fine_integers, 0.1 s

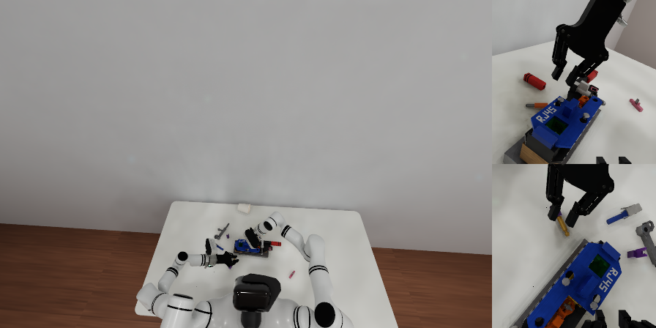R 409 18 131, 12 32 -94, 78 56 28, 20. L 293 98 97, 21 -78 -59, -87 -43 26, 20. Camera -51 22 1338, 66 3 -75, 4 -100 0
40940,1816,13063,-13538,-27437,-5278,1967,29260,9758,9659,20576,-10988,8110,2034

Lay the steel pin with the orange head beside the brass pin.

41921,1301,12658,-11602,-28909,-5355,2400,29245,9766,9658,20577,-10983,8101,1990
